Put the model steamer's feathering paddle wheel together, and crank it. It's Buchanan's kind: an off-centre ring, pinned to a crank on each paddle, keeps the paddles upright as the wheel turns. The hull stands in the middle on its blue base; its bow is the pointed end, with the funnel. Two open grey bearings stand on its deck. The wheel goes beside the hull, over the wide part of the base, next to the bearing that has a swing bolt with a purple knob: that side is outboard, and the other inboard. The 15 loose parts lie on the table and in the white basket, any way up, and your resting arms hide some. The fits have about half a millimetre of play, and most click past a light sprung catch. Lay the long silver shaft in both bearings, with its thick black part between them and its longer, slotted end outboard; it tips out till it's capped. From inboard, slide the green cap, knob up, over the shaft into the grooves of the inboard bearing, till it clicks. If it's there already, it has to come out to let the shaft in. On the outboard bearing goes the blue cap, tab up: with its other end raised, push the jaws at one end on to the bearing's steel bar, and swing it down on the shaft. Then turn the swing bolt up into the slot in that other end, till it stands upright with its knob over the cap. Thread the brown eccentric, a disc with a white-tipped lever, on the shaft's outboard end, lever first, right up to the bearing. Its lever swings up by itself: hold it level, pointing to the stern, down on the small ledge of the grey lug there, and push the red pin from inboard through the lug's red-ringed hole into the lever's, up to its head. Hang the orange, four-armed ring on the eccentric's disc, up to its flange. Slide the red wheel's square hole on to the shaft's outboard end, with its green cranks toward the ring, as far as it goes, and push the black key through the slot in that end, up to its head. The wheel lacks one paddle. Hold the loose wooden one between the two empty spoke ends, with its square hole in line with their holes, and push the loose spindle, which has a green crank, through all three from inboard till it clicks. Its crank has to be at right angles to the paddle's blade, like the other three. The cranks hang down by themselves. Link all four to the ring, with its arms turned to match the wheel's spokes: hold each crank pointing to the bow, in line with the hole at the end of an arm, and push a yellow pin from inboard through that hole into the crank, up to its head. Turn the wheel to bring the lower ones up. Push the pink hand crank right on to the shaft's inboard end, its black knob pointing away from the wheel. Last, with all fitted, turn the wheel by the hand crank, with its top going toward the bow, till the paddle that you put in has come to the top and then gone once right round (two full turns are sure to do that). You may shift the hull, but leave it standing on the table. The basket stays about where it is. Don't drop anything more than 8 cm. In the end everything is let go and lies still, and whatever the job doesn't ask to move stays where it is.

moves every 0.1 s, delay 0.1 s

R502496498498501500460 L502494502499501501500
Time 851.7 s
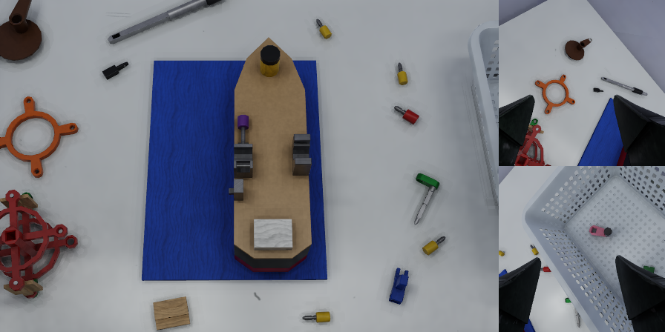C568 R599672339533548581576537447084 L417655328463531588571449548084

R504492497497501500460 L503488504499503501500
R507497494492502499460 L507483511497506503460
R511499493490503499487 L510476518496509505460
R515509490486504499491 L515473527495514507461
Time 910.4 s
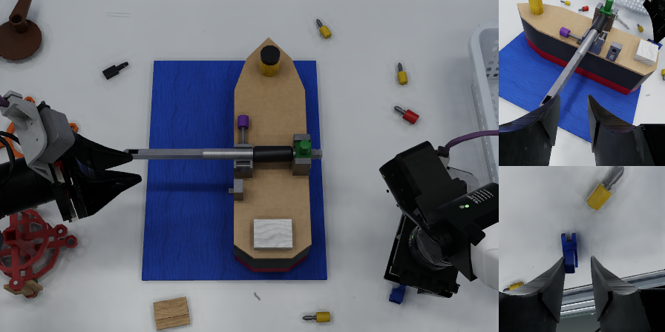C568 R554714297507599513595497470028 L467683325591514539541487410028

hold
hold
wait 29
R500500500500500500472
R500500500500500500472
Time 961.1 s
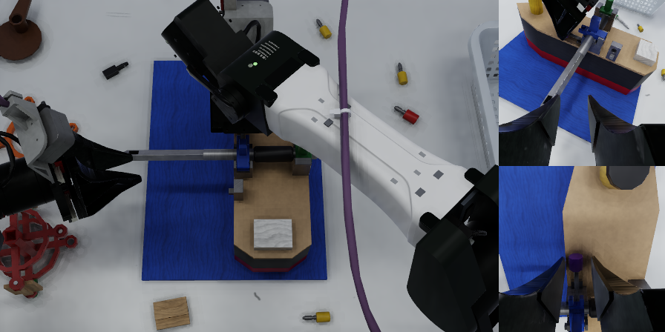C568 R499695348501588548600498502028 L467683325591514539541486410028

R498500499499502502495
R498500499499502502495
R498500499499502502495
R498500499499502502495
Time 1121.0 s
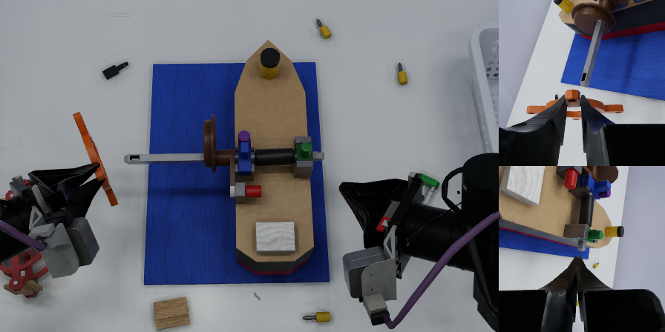C568 R527683316416540536483417553000 L459680321581524554527567431014

L502501500503502501490
L502502499503502501490
L502502499503502500490
L502502499
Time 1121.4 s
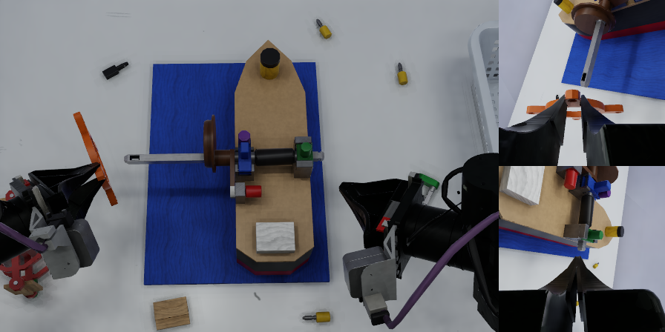C568 R527683316416540536483417553000 L459680321581523554527567431014

L502502500
hold
hold
hold
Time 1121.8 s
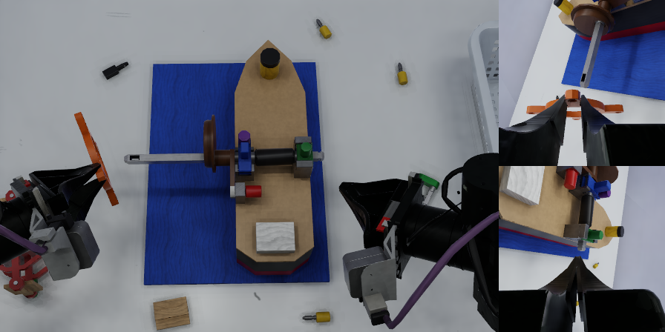C568 R527683316416540536483417553000 L459680320581523554527568431014

hold
L501502500
L500503500
hold
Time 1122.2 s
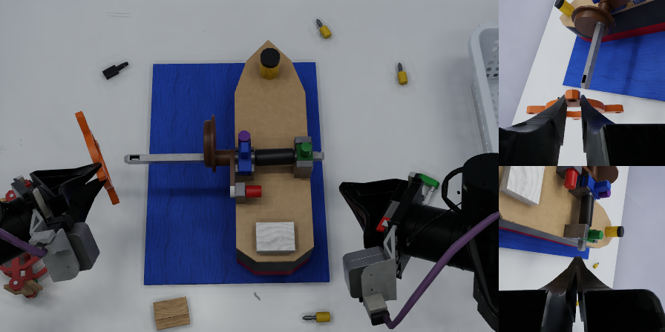C568 R527683316416540536483417553000 L459680320582522554526569432014

hold
hold
hold
hold
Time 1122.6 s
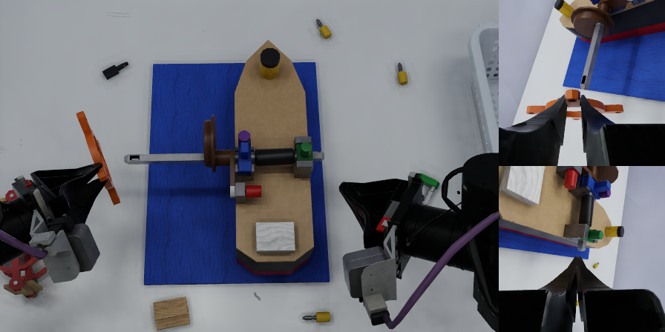C568 R527683316416540536483417553000 L459680320582522553526569432014

hold
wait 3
L507501502499501500490
L515502503499503500490
L522502504499505500490
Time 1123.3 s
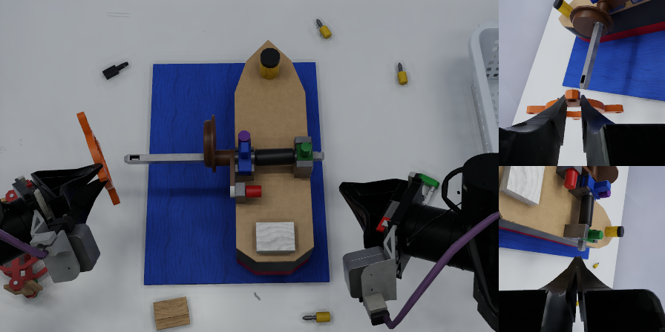C568 R527683316416540536483417553000 L460681321582522553525569432014

L524500505500505500490
L522495508501505499490
L522492511502506499490
L525489513503509499490
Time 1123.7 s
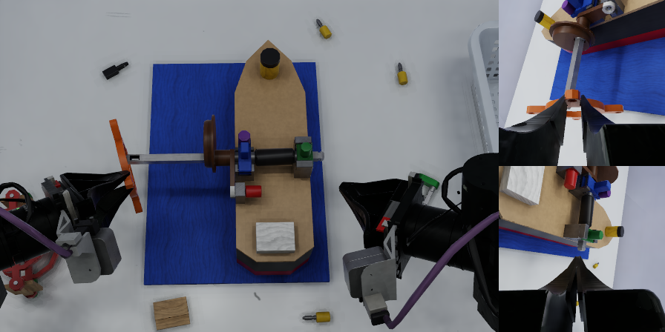C568 R527683316416540536483417553000 L468686320587525543517566427014

L528484515504511498490
L528480515506512498490
L528478513507514497490
L526480510507513498490
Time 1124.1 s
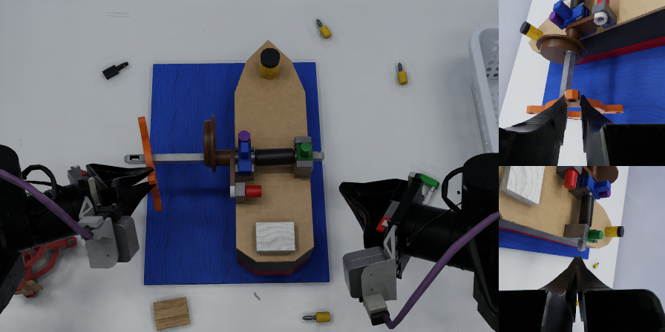C568 R527683316416540536483417553000 L475687322591526533510564424014

L524481509506513498490
L518482506506510498490
L517483505505508498490
L516485504505507498490
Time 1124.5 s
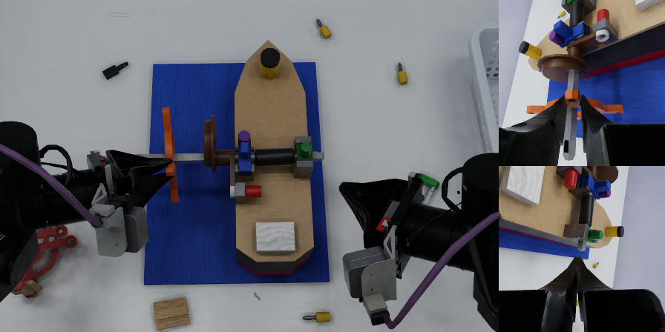C568 R527683316416540536483417553000 L479686324593525526504565424014

L517485504504507498490
L514485505504505499490
L513484505504504499490
L513485505504504499490
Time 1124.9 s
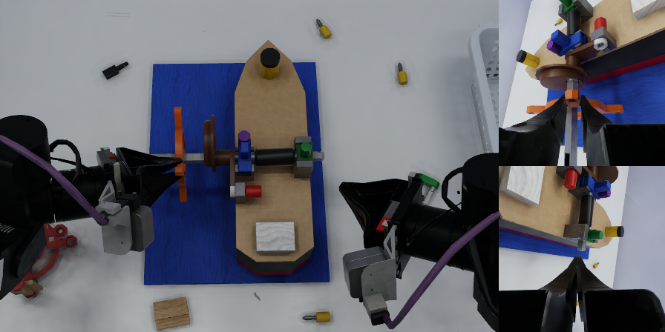C568 R527683316416540536483417553000 L481686324594524522501565424014

L513487505503503499490
L512488505503503499490
L511487505504502499490
L509486506504502499490
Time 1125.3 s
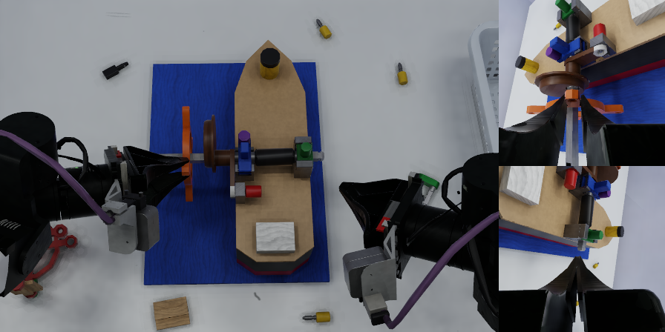C568 R527683316416540536483417553000 L483686324595524520499565424014

L508485506504501499490
L506486506503501499490
L506486505503501499490
L506487505503501499490
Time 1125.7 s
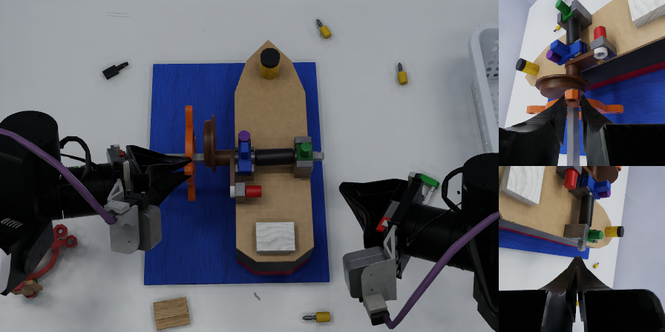C568 R527683316416540536483417553000 L484686324595524519499565424014

L506487505503501499490
L506487505503501499490
L506487505503501499490
L506487505503501499490
L505489505
L502494502
hold
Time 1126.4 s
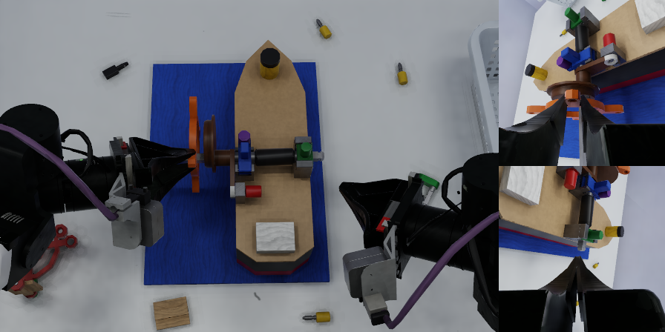C568 R527683316416540536483417553000 L485683325596522519499568427014

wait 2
L503501500
L506500500
L508500501
L509499503
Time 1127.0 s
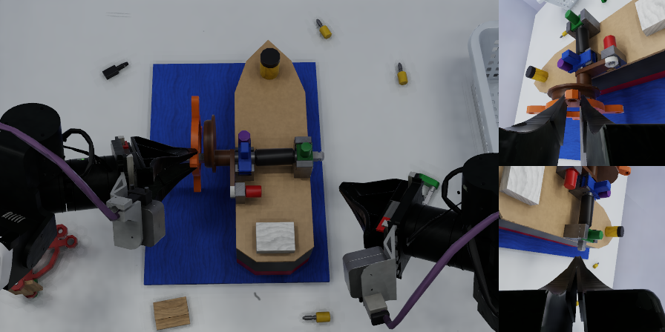C568 R527683316416540536483417553000 L486682325596522518498568427014

L508499505499498499490
L509499504
L508499504
L507499503
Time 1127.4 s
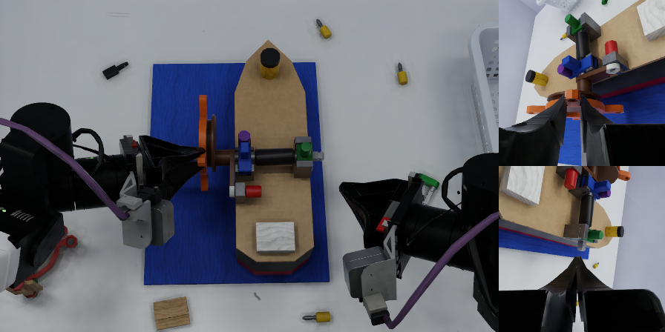C568 R527683316416540536483417553000 L489682326596522518498569427014

L504499503
L502499502498498499490
L501500502
L501500502
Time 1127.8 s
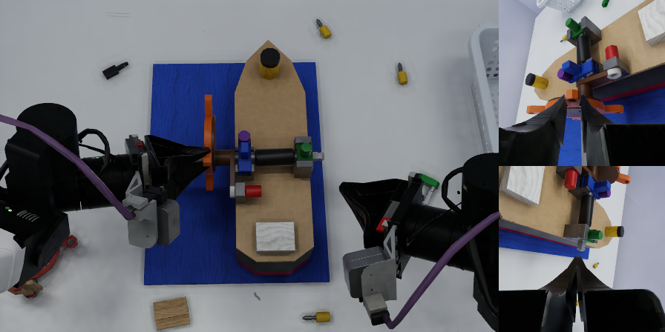C568 R527683316416540536483417553000 L490682326596522518498568427014

L501500502
L501500502
L501500502
L501500502
L501500502
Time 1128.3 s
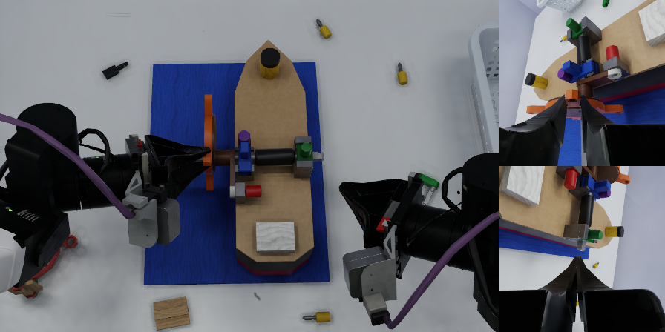C568 R527683316416540536483417553000 L490682326596522518498568427014

hold
hold
hold
hold
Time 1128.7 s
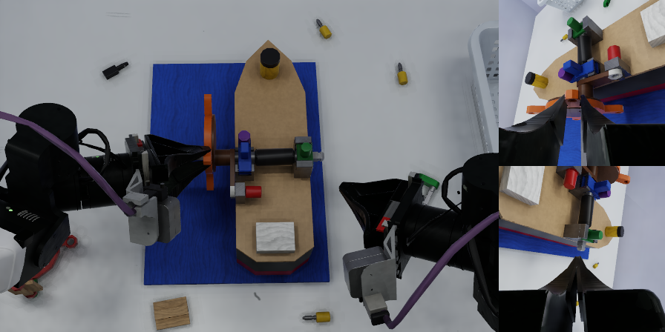C568 R527683316416540536483417553000 L490682326596522519499567426014

L501500501500500500516
L501500501500500500516
L500500501500500500515
L498500501
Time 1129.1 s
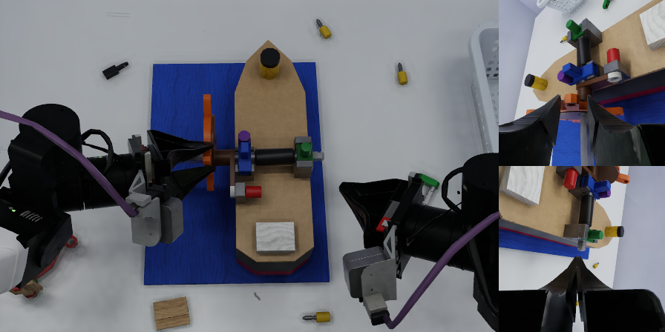C568 R527683316416540536483417553000 L492682325596521518499567426029

L496500502
L496500502
L496500502
L488499500
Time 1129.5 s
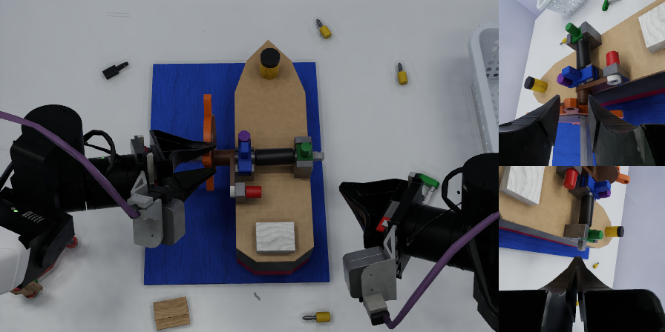C568 R527683316416540536483417553000 L492682325596521518499568426029

L480498499500499501500
L474497497
L472496493
L478498489499500502500
L483502487497500502500
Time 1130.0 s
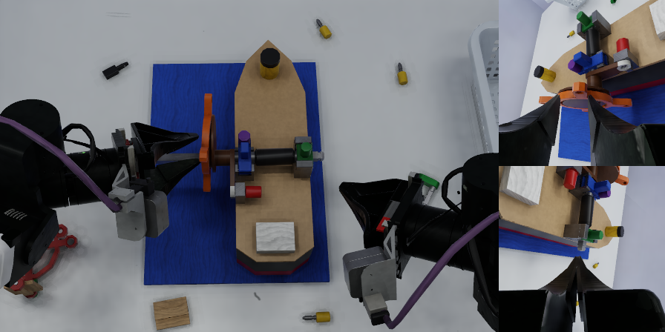C568 R527683316416540536483417553000 L485679327595520522502569428029

L487506487495496503500
L489508487493492503500
L488509488490486503513
L487512489487481503513
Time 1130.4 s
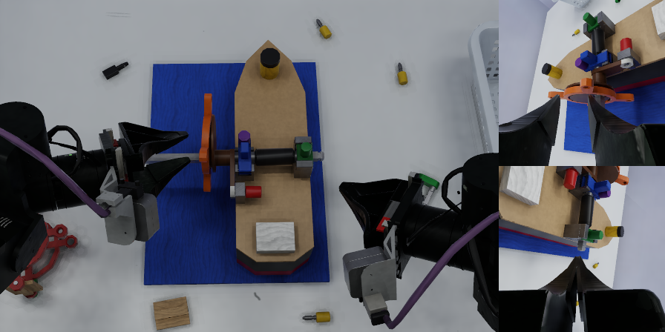C568 R527683316416540536483417553000 L484676326595520526505570429030

L485514492484476502509
L481516495482473501500
L477519498481471500500
L475521499481470499500
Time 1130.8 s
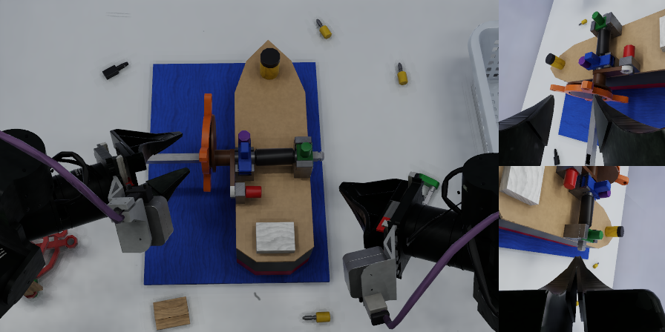C568 R527683316416540536483417553000 L483673324588522542520564426041

L473522499481470498500
L472523499481471497500
L470522499481471496500
L470522499482471495500
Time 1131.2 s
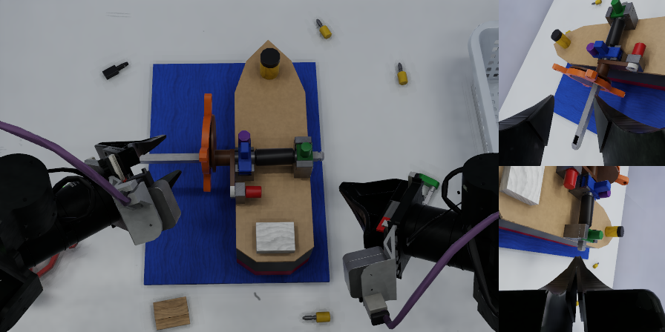C568 R527683316416540536483417553000 L480673324578524557538554425041

L470523497482471495500
L470524497483471494500
L468524497483471494500
L468524497484471494500
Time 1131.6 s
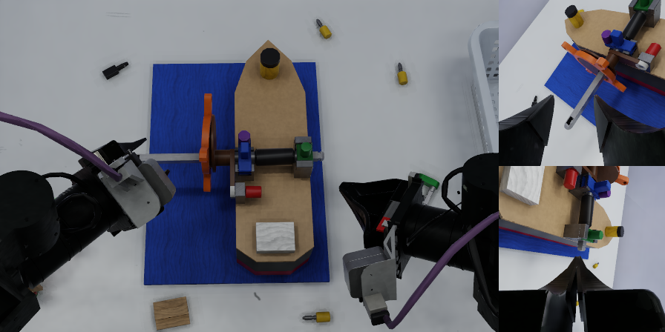C568 R527683316416540536483417553000 L475673324565526571559541431041

L467524496484471494500
L467523495485471493500
L467521495487472493500
L469518496489474494500
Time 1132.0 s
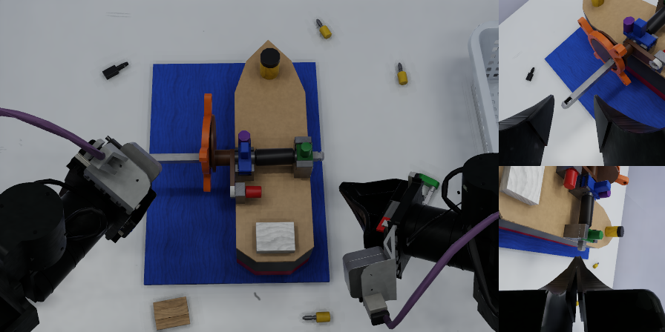C568 R527683316416540536483417553000 L470676324549531581577528443041

L472516496490478496500
L478515496492484498500
L479513496493485499500
L481510497494486499500
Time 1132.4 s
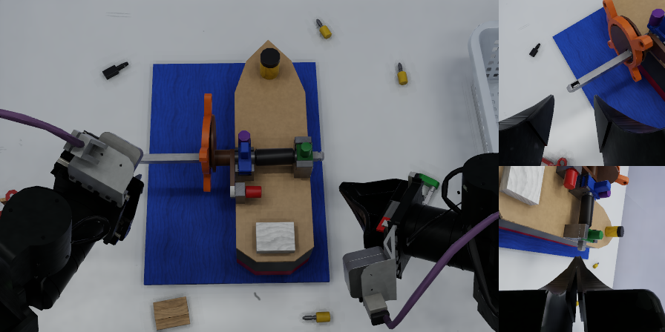C568 R527683316416540536483417553000 L465679324536535586587519456041

L481508497495485498500
L480507497495485498500
L484504498496488499500
L486503499497491500500
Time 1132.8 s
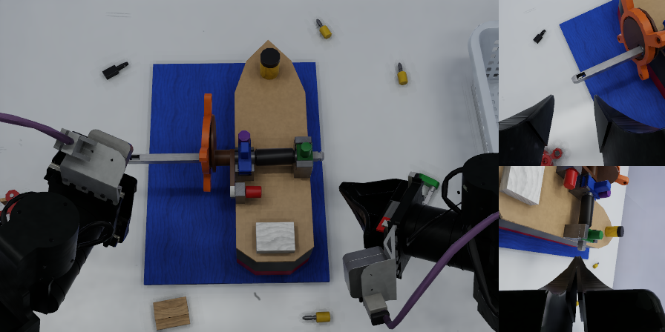C568 R527683316416540536483417553000 L462681323528538588592515464041

L489500499499494501500
L491500500499496502500
L492501499499497502500
L492501499499497502500
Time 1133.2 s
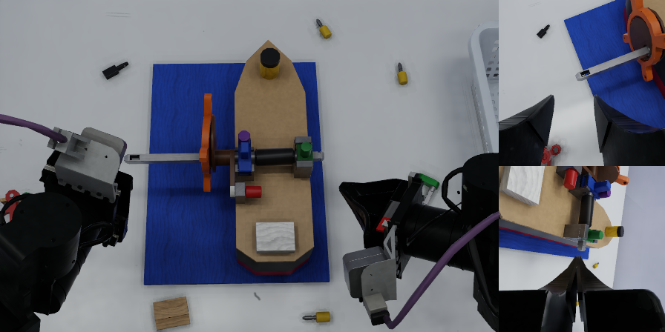C568 R527683316416540536483417553000 L461681323525539589594513468041

L492501499499498502500
L492500499499498503500
L492501499499498503500
L492500500499498503500
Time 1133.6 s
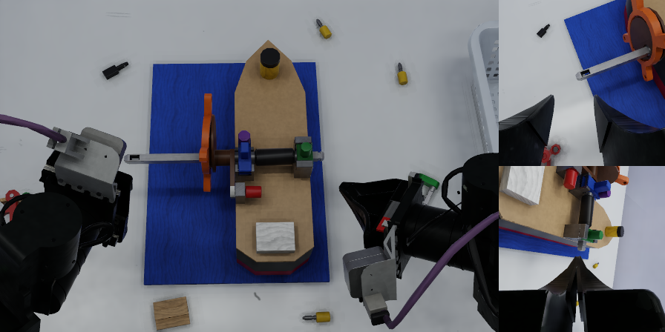C568 R527683316416540536483417553000 L461681323525539589594513468041

L492500500500498502500
L492500500500498502500
L492500500500498502500
L492500500500498502500
L487502499498491500500
L481504497495484498500
L476506496494477496500
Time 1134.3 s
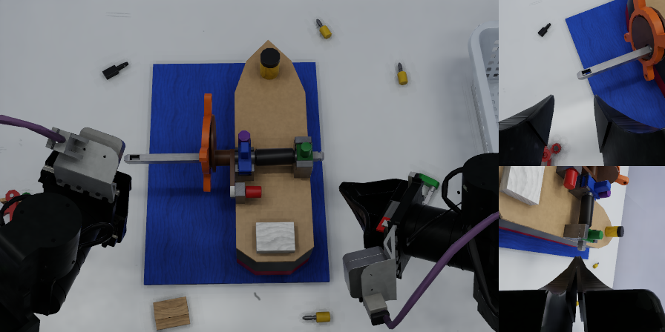C568 R527683316416540536483417553000 L459681323521540589595512472041

L475506495493474494500
L475508494493472494500
L473509493492471495500
L472511492492470496500
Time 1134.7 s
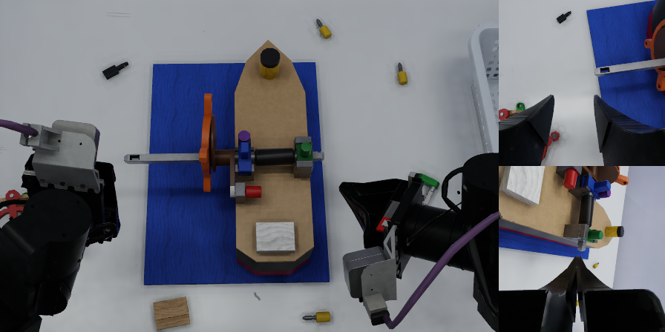C568 R527683316416540536483417553000 L455681323506543590600504491041

L471511490492470496500
L471512488493470497500
L471512487493470498500
L471511486493470499500
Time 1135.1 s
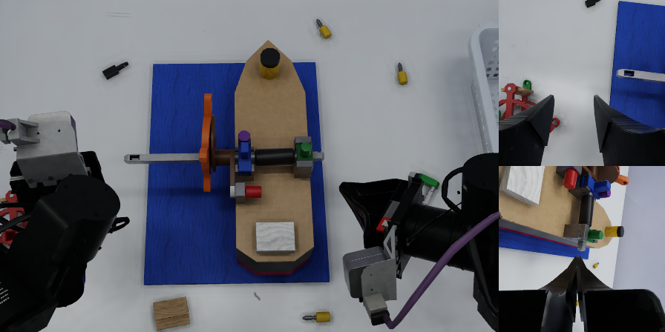C568 R527683316416540536483417553000 L449684322486550585599499517041

L470511485492470499500
L470511482492471500500
L470510480492472500500
L471510478491474501500
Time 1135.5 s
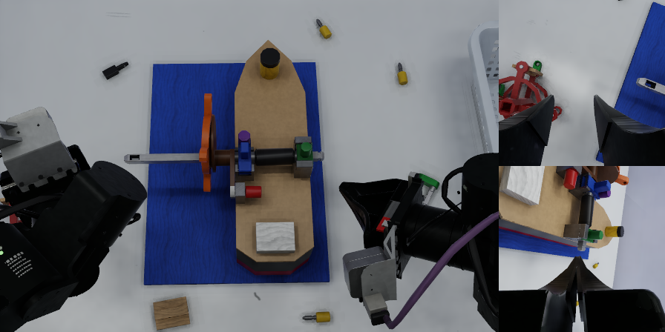C568 R527683316416540536483417553000 L445686320469557576591496541041

L471509476491475501500
L473508475491477501500
L474507475492478501500
L476506474492480501500
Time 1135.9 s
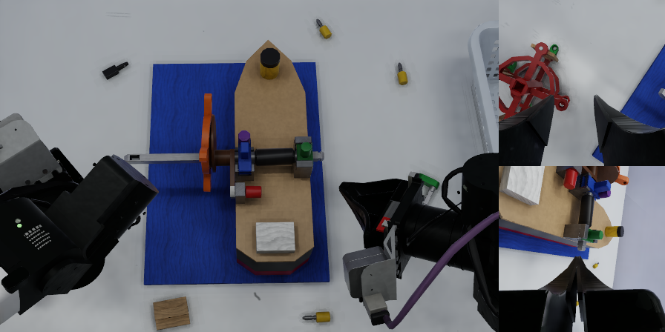C568 R527683316416540536483417553000 L441688316456563564580496559041

L478505474492481500500
L480504474492483500500
L481504475492485500500
L482504475492487500500
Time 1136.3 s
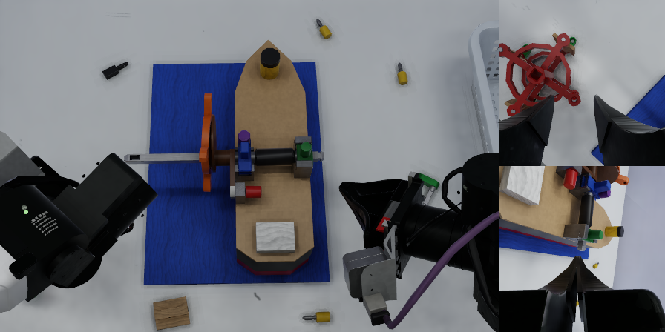C568 R527683316416540536483417553000 L438689313449566555570494572041

L483504476492488500500
L484504478492489501500
L484503480493491501500
L484505484493493502500
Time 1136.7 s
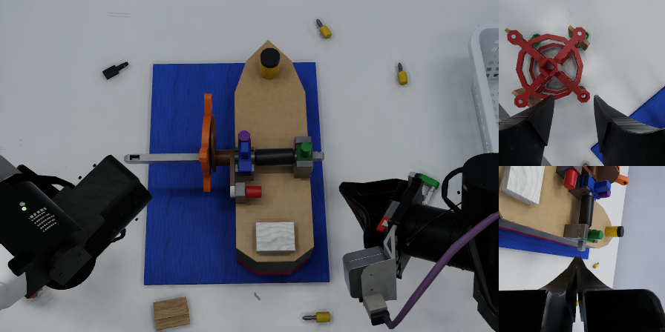C568 R527683316416540536483417553000 L436690309447570548562493578041

L483506487494495503500
L483507488494497504500
L483509489494498504500
L482511490494499504500
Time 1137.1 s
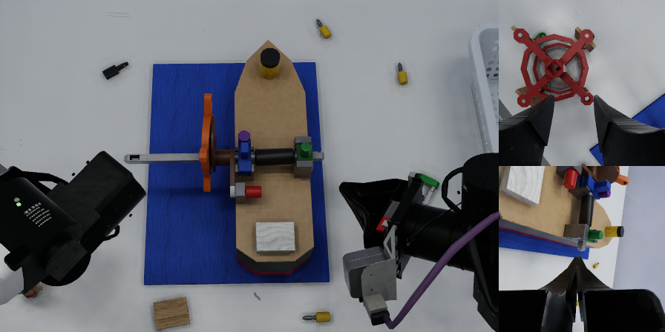C568 R527683316416540536483417553000 L434690309446571545558492581041

L483511489493500505500
L485510489493501505500
L487509488492502505500
L487508487492501505500
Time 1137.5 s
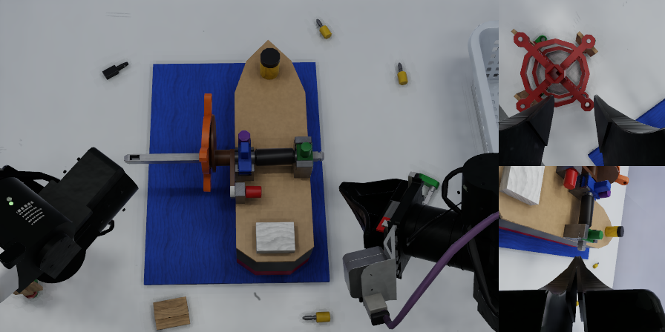C568 R527683316416540536483417553000 L433691310446571545557491582041

L487508486492501505500
L488507485492501505500
L488507485492501505500
L488507485492501505500
L487507485492501506500
L487507485492501506500
L487507485492501506500
L487507485492501506500
L487507485492501506500
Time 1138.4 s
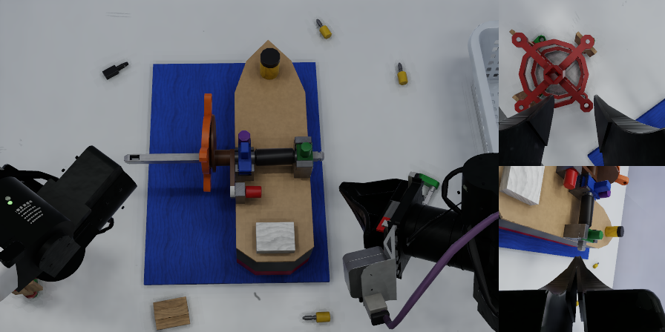C568 R527683316416540536483417553000 L433692310446571545557492582041

L489506487493501505500
L491503490495501504500
L494501494497500502500
L496500496
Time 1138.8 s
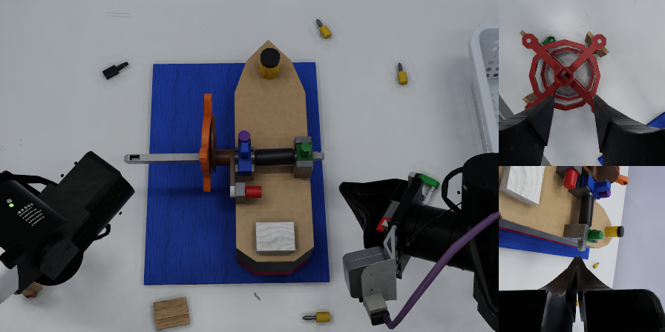C568 R527683316416540536483417553000 L431693308444571542557496582041

L497500496
L497500496
L497500496
L497500497
L498500497
L498500497
L498500497
L498500497
L498500497
L498500497
